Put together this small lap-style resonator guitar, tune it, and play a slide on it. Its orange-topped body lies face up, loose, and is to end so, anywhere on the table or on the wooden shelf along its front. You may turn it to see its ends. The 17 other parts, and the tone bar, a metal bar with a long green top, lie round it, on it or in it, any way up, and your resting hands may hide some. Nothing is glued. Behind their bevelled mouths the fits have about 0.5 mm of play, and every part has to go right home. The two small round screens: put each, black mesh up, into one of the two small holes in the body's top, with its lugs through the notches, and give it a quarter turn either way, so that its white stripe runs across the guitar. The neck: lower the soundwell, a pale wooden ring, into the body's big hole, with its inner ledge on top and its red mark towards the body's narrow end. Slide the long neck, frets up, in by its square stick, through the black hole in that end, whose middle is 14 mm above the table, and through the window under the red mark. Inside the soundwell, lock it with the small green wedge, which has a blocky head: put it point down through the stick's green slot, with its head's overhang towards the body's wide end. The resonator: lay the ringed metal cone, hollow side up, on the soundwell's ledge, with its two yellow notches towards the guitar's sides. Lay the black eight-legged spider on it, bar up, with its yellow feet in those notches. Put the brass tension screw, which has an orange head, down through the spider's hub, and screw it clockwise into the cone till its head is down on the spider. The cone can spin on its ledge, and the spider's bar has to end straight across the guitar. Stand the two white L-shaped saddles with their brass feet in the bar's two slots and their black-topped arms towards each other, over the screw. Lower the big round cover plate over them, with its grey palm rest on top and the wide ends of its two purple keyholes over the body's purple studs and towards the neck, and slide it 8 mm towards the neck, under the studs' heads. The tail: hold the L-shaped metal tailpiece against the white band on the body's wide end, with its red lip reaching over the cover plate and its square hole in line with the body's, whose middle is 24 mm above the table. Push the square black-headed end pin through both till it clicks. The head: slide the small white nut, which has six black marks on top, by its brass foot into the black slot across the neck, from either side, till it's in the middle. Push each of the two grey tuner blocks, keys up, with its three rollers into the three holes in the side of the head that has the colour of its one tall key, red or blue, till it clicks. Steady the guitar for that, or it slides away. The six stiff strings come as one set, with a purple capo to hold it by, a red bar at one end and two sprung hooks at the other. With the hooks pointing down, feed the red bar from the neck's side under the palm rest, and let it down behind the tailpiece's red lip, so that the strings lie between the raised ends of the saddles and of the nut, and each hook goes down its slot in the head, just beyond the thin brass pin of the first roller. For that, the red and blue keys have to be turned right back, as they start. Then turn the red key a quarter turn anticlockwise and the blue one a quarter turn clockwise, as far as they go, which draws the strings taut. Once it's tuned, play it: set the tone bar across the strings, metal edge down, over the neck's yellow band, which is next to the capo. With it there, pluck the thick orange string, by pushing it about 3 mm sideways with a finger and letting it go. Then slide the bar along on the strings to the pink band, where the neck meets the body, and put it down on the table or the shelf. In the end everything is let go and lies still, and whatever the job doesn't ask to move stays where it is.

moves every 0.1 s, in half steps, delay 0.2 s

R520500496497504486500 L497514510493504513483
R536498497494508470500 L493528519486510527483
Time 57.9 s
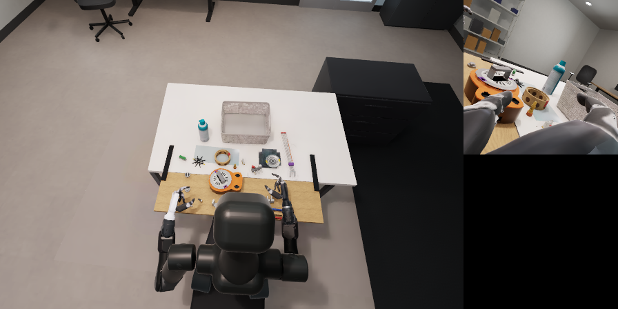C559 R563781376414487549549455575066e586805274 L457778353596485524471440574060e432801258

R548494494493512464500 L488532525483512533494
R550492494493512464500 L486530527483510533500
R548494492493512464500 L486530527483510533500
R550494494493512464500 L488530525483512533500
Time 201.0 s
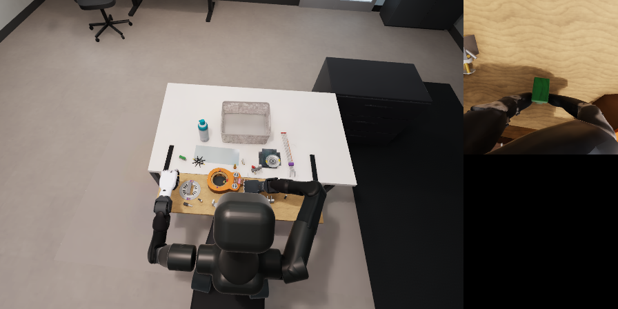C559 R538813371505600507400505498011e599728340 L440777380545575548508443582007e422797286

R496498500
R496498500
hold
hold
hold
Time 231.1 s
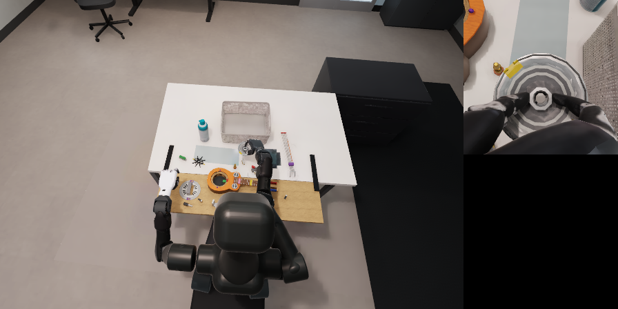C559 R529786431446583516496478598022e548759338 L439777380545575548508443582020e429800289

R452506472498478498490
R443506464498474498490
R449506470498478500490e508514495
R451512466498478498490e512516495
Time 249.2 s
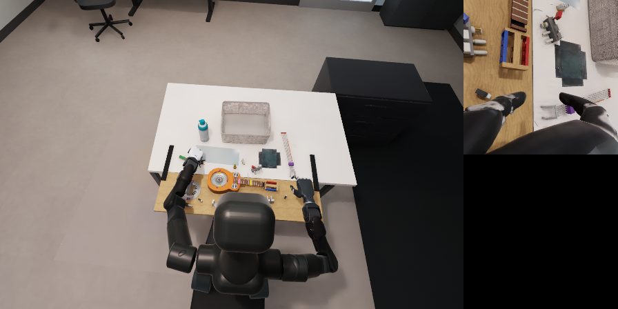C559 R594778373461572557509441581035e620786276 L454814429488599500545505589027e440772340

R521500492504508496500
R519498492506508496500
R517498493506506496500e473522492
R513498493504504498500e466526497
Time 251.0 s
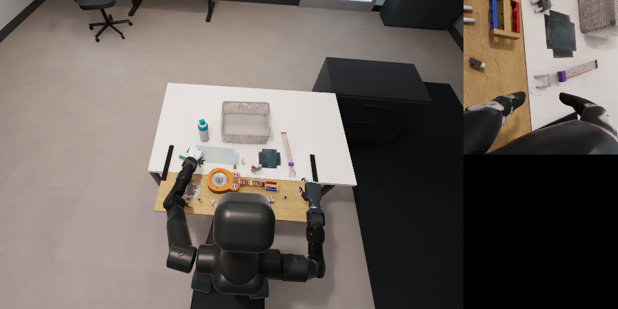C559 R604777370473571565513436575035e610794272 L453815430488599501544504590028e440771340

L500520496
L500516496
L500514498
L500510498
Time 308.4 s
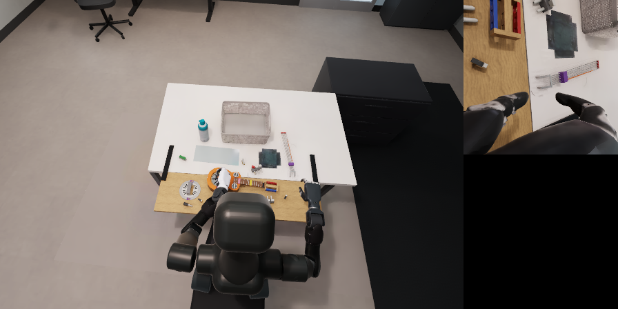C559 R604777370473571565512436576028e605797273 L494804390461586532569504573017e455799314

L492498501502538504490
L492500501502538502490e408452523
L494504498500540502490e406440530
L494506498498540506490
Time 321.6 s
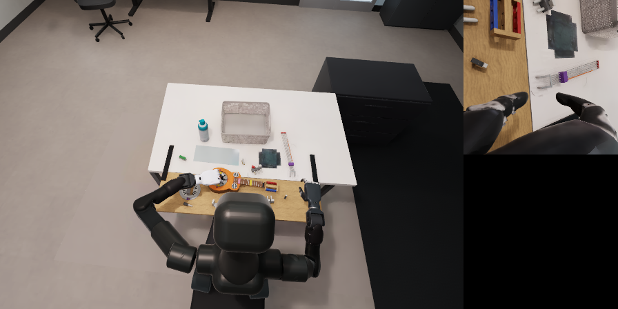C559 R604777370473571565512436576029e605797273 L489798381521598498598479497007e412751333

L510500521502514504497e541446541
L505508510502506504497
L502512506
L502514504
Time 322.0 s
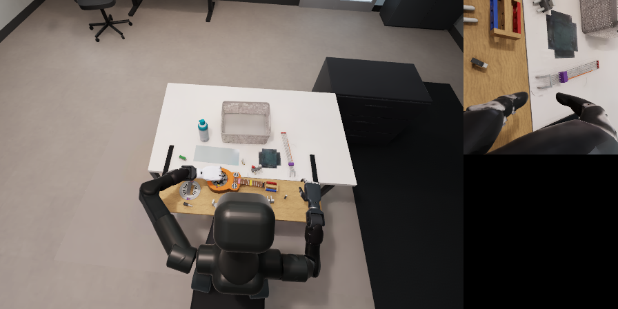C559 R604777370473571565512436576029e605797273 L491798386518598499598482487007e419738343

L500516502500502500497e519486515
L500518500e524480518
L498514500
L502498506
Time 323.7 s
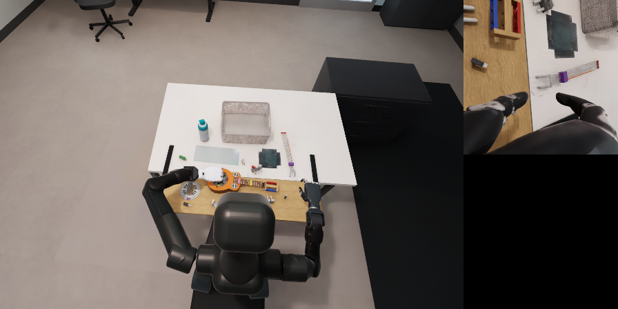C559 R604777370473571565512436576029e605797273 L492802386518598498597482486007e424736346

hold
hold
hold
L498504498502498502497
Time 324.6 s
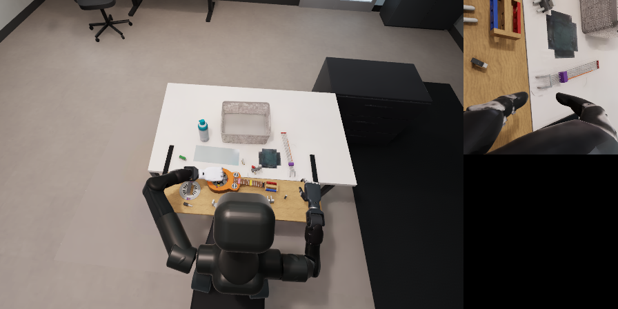C559 R604777370473571565512436576029e605797273 L492802387518598500598483487007e425735347

L498512496
L500510500
L500510498
L500512498
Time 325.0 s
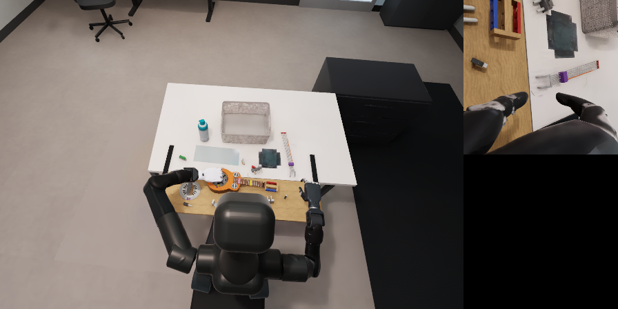C559 R604777370473571565512436576029e605797273 L491804386517599500598483487007e426734348

L500508500e511494507
L500504500e511492507
L500504498
L500504498
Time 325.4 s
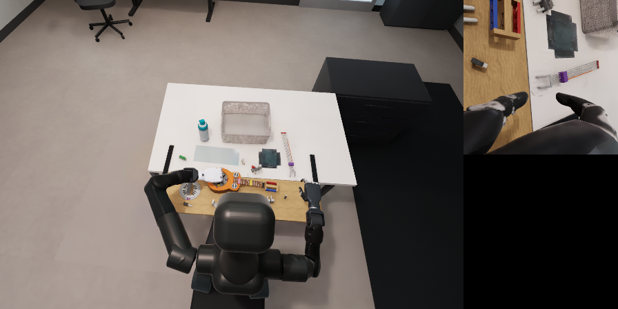C559 R604777370473571565512436576029e605797273 L492805386518598500598482487007e427734348

hold
L500504498
hold
L502502500502500500523
L502500500502500500523
L500500500500500500513
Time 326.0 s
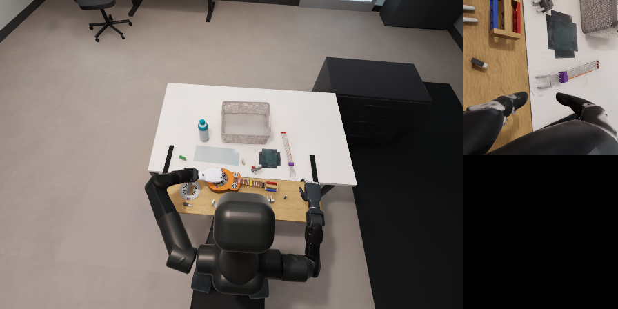C559 R604777370473571565512436576029e605797273 L492805386518598500598483487010e428733349

hold
hold
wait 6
R494512498499488490500 L490476499500500498521
R488526497498476480500 L480452498500500498521
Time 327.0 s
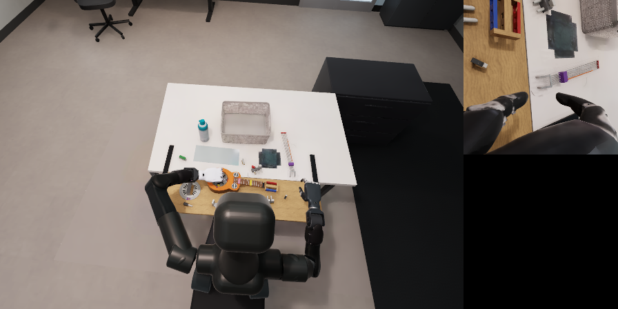C559 R604777370473571565512436576029e606796273 L492805387517598501598483487021e427732348

R492530495496474478500 L454458498506498494511
R497532492496478480500 L434470501511496489500
R498524494497482482500 L423486496509496489500
R496526494495482482500e551462480 L419502490507496493500e453500468
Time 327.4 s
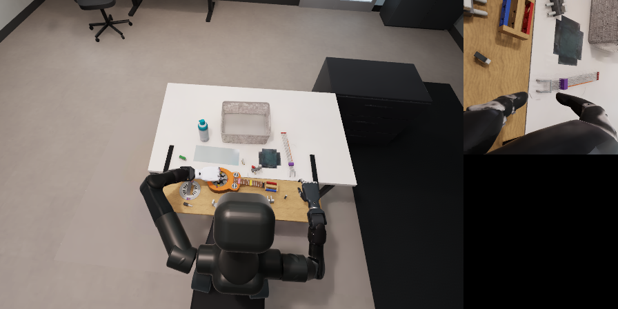C559 R601780370473574562492434575029e611793270 L485798386522597504597478486039e422729345

R496524494497482482500e557454481 L421506490510494495500
R499526492494482480500 L419510488512494495500
R502518494495490486500 L443508492508494497500
R498516496497488486500e540462495 L441510491506494502500
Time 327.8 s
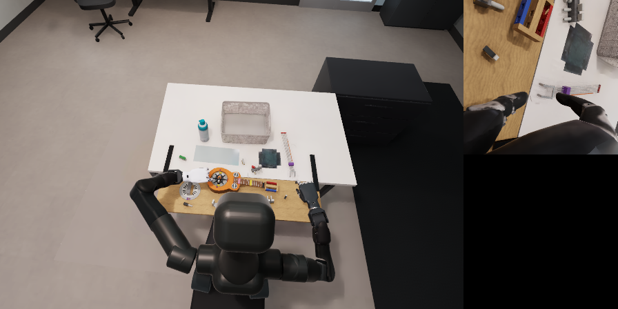C559 R600784369474578557475437574029e619787268 L471798383528595510595474485039e413729339

R494518496497482482500e548450496 L435508487510496501500
R500524496494482478500 L424508484512494501500
R504512498497490486500 L445510488506494504500e467514465
R496514498497488486500e535458507 L449514484504496506500e467516463
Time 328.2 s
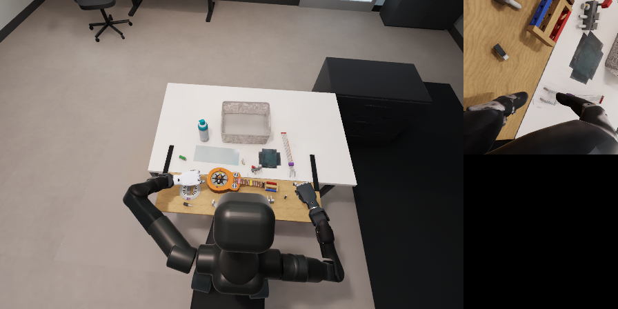C559 R598788368476582553461442572029e626780267 L460799381527595517596475486039e407730334

R490522497494480478500e541444513 L442516481510494505500
R498520496494484478500 L448516480508494505500
R498518498494484478500 L463530483504496506500
R490526497492478475500e530450526 L477542490
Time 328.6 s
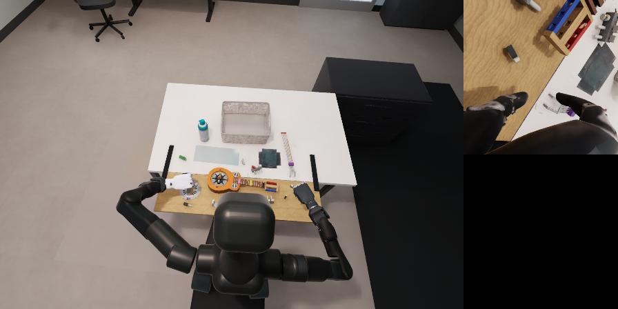C559 R597792368480586548448449569029e631773269 L449802378522595523597480488039e402732328

R488530497490476471500e533442535 L491532493
R494528498489478467500 L496516496e493522487
R492526501487480467500 Le491516485
R486530499485480469500e512460549 L498498504
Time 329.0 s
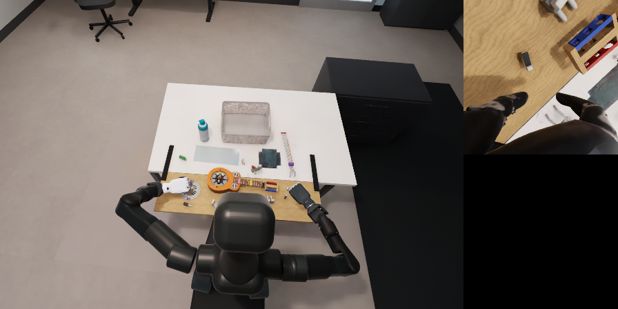C559 R594798367490591539430466562029e635766275 L447807376521595523597482487039e400735326

R484526501486480471500e510458553 L494502500
R490520503488484471500 L496504498
R493508507492490481500
R490510505495494490500e502476530
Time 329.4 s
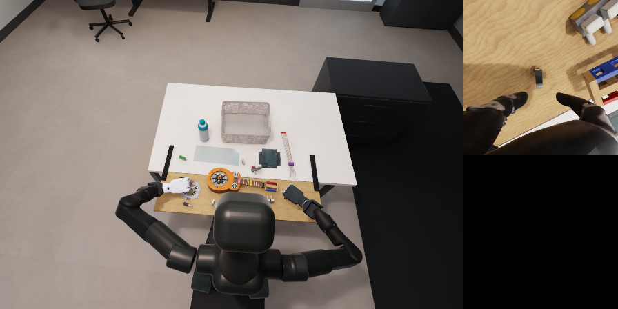C559 R591806365505596528418489556029e637760283 L447807376522595524597481487039e400737325

R494514502498496494500e504474524
R500512504498496494500 Le493508489
R502510506 Le493510489
R498512504498498496500
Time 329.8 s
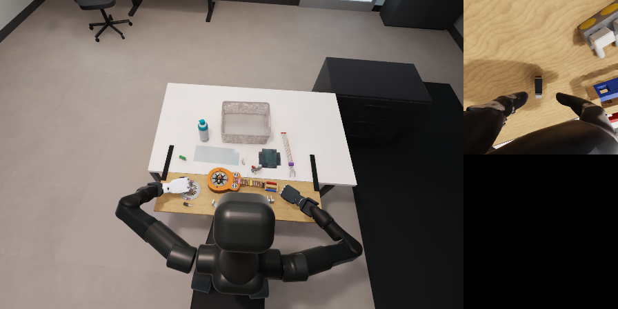C559 R590809365510596525415495553029e637757288 L447807376521595524597481487039e400737324

R498518500e502478520
R496512502498498496500e504472524
hold
R505492508
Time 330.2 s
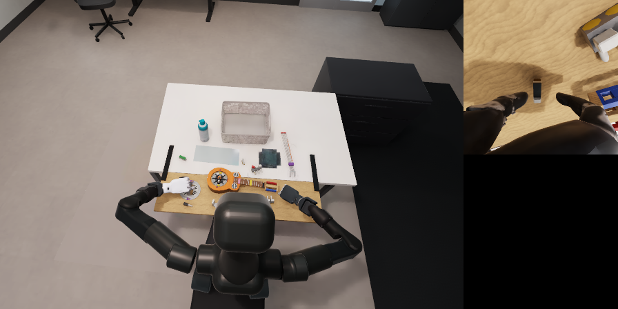C559 R589813365512597522414498551029e637755290 L447807376522595524597481487039e399738323

R502498504
hold
hold
hold
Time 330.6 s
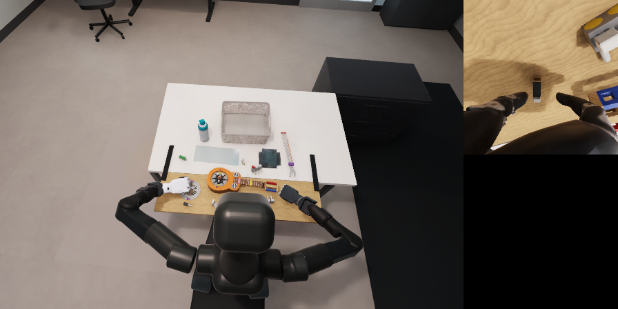C559 R590811366512596524414498551029e637754291 L447807376522595524597481487039e399738323

hold
R502508500
R504514500500502500500
R504518500
R502514500e501486510
R500516498e501484512
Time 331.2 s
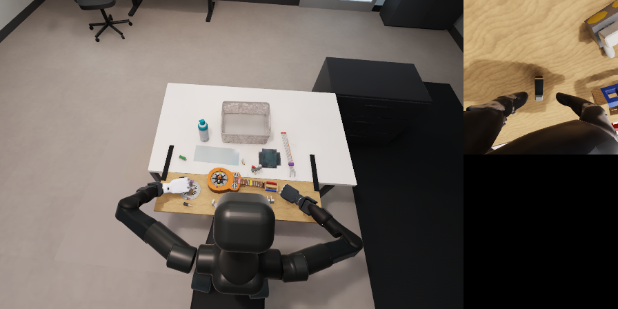C559 R591812367513596524415498553029e637753292 L447807376522595524597481487039e399738323

R502512502
R505504508
R500506504
R500506502
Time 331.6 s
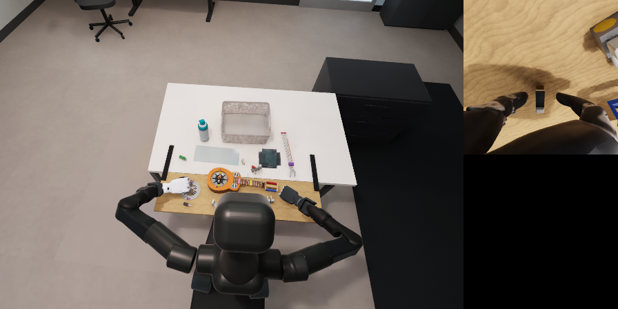C559 R591816366513597523415499553029e637753293 L447807376522595524597481487040e399738323

R500506500e501490508
R498504498e501490508
hold
R498496502
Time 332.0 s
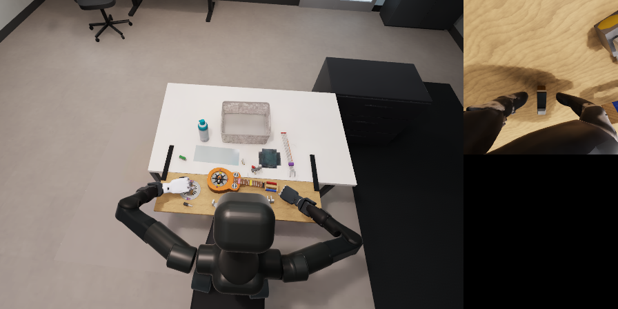C559 R591817366513597523415499552029e637752293 L447807376522595524597481487040e399738323

hold
hold
R500500500500500500469
R500500502500500500469
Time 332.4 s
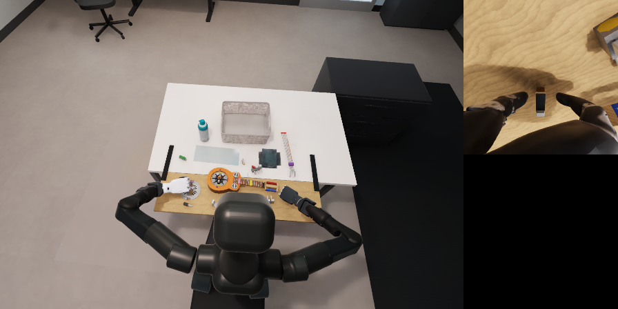C559 R591817366513596523415499552029e637752294 L447807376522595524597481487040e399738323

hold
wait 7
R500478500
R500454498
R504462502
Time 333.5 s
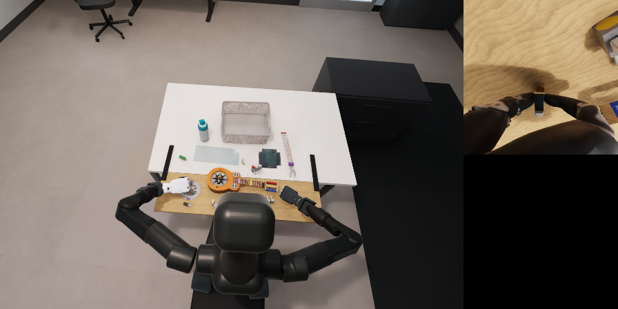C559 R591816366512597522415498553007e637751294 L447807376522595524597481487040e399738323

R504482504
hold
hold
hold
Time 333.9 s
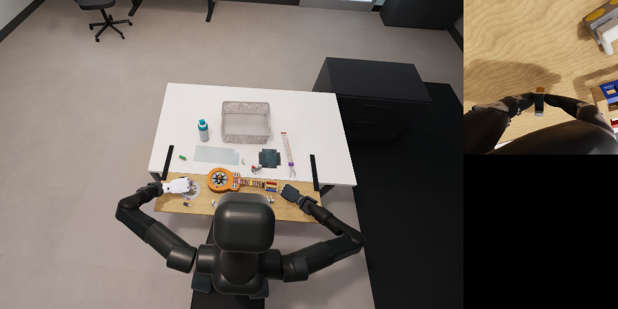C559 R591811367512596524415498553007e638748294 L447807376522595524597481487040e399738323

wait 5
R484480503
R467462509500496500498
R439442521502490502498
R422434528504488502498
R414444531504488502498
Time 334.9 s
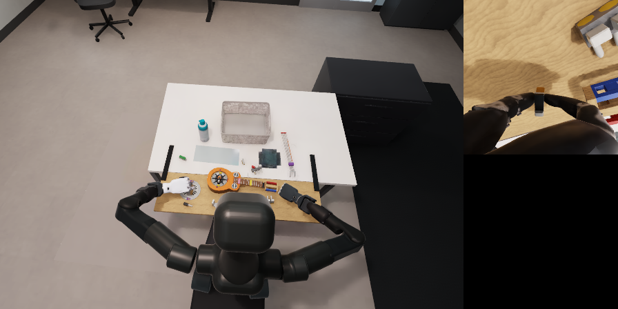C559 R587806367514597521415501552007e637747297 L447807376522595524597481487040e399738323

R414458529504488504498e471490563
R420470524502488504498e469490561
R422474526502490500498
R418476529504490502498
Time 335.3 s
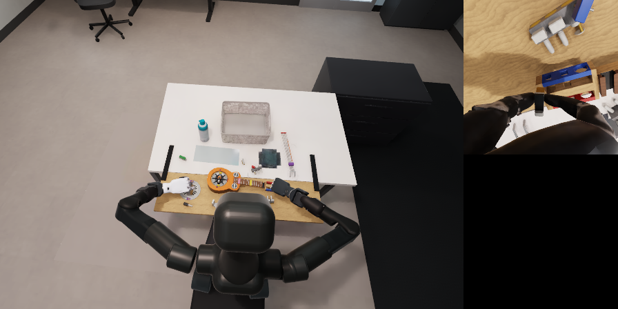C559 R573799371512597523411500546007e632746306 L447807376522595524597481487040e399738323

R416480527502490504498
R418484525500490502498
R420484524502490502498
R418484523502490502498
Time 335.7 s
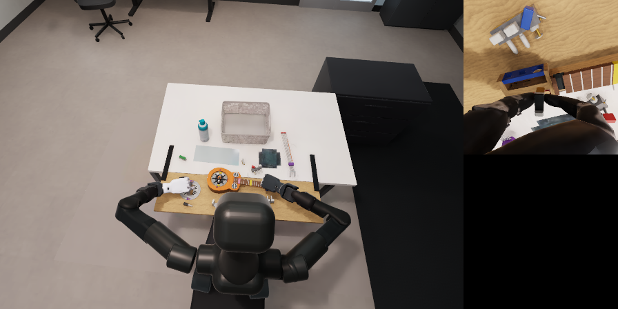C559 R559795376511596524409500540007e625747317 L447807376522595524597481487040e399738323

R417486521500490502498e446488554
R416486523500488502498e444484555
R418482527502488502498
R418482525502488502498
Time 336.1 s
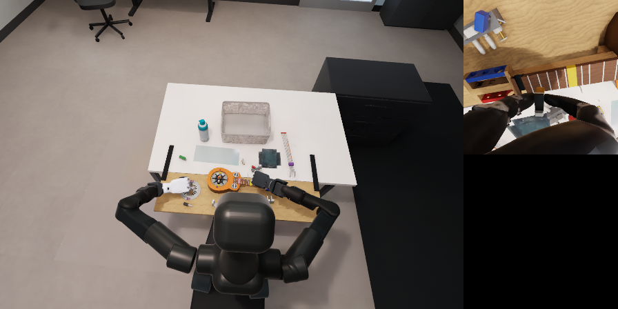C559 R545794380509597524406500535007e616747326 L447807376522595524597481487040e399738323

R415484521502490502498
R417486519500490502498
R417486519500488500498e435480541
R417488519500488500498e433476539
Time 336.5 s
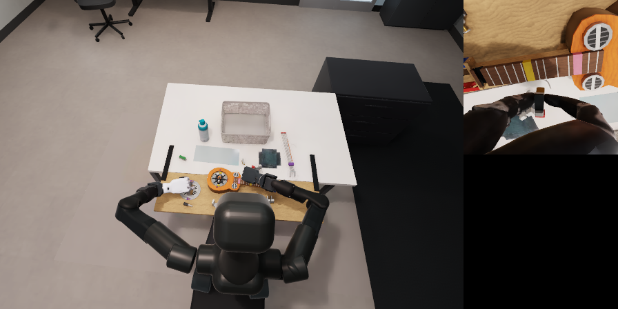C559 R531791385507596526404499529007e605745334 L447807376522595524597481487040e399738323

R417484521502490502498
R415488521502490502498
R415494519500488500498
R415496517500488500498e424478526
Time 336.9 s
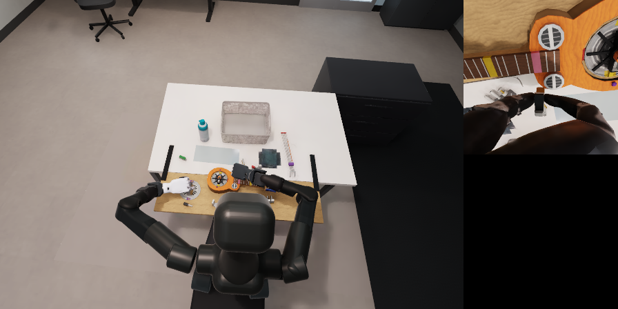C559 R517789389505596526403499524007e592742341 L447807376522595524597481487040e399738323

R417504517502490502498e422478522
R421512518502490500498
R433516515500492500498
R446522508500494500498
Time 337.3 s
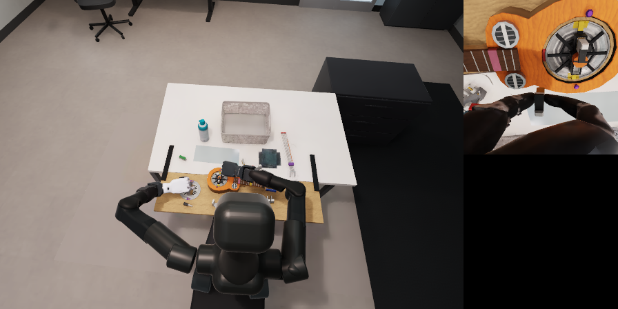C559 R503790393503596526401499517007e580740345 L447807376522595524597481487040e399738323

R458526505
R468526503500496500498e460494503
R474522500e466488503
R484510505
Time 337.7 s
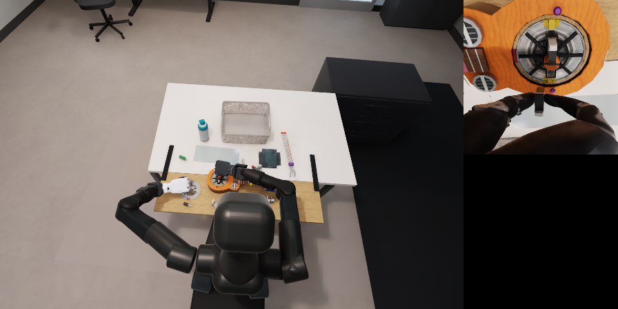C559 R495795394502597525401498514007e570741346 L447807376522595524597481487040e399738323

R486508505
R490510503
R492516501
R494516500e488494501
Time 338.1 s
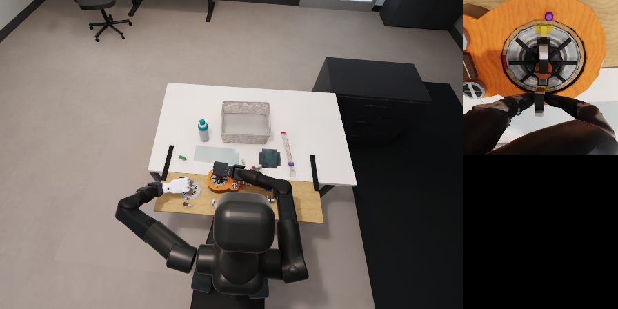C559 R493797395502597526401499513007e567740346 L447807376522595524597481487040e399738323

R496518500e488492501
R498514502
R494506502
R494502500
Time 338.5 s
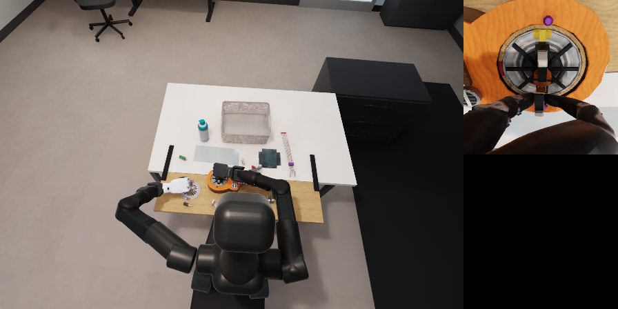C559 R493801395503597526401499513007e566740346 L447807376522595524597481487040e399738323

R494500498
R496500500
hold
R496500500
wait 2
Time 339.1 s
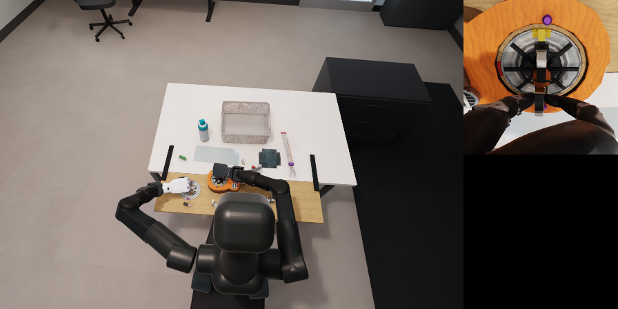C559 R493801395502597526401499513007e565740346 L447807376522595524597481487040e399738323

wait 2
R498506500502498500498
R498510500506498498498
R498508500
R498504498
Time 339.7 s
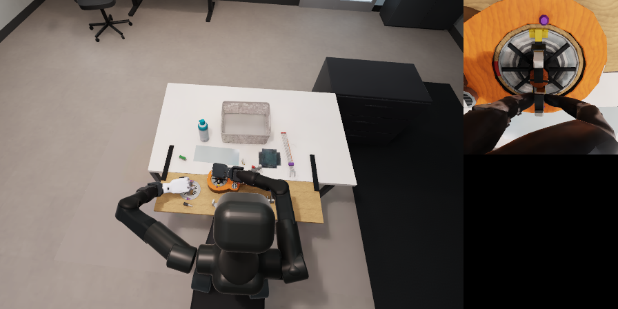C559 R492801395502596528401499513007e565740346 L447807376522595524597481487040e399738323

hold
hold
hold
R506504500
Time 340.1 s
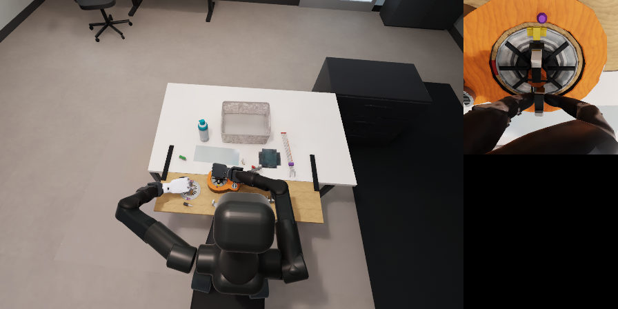C559 R492802395503596529401499512007e564741346 L447807376522595524597481487040e399738323

R508504499498502498498
R506504498
R500502498
R500504498
R502506502
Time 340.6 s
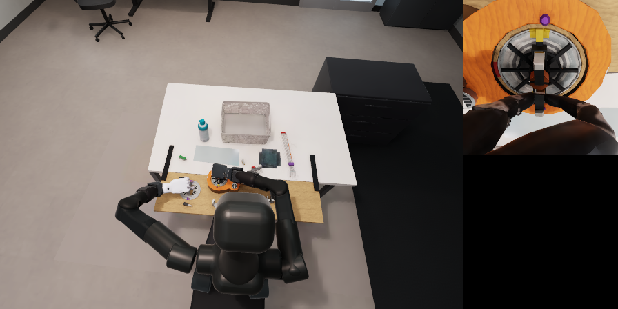C559 R492802395504596529401500513007e564741346 L447807376522595524597481487040e399738323

R502506502e494490502
R500508500e494490502
R500500500500500500498
R500500500
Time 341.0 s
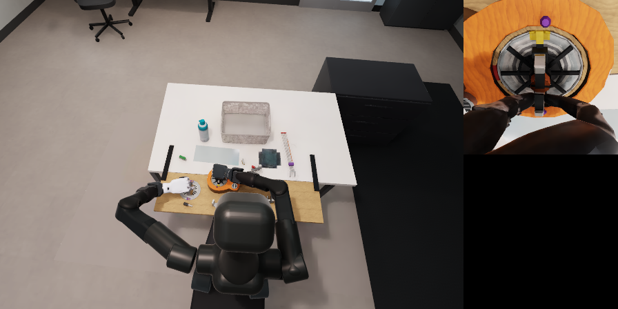C559 R493804395504596528401500514007e564741346 L447807376522595524597481487040e399738323

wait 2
R498496500
R494494500
R496494500
R496496500
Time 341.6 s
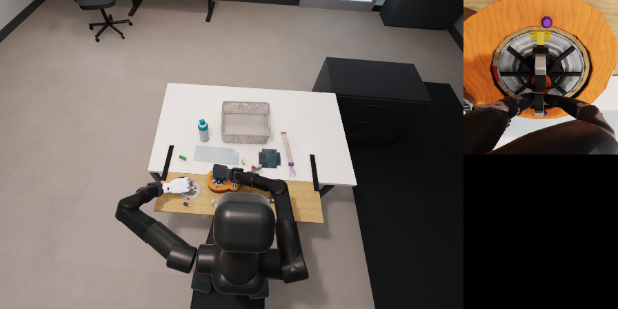C559 R493804395503596528401499514007e564740346 L447807376522595524597481487040e399738323

R496496500
R496496500
R498496500
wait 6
R500506498
R500510498
R500510500
R498508500
R498510498
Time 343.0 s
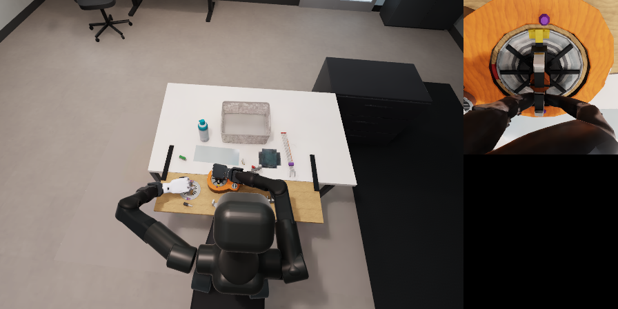C559 R492804396503596528401499514007e563740346 L447807376522595524597481487040e399738323

R500500500
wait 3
R504504498
R506502498
R506504500
R502506498
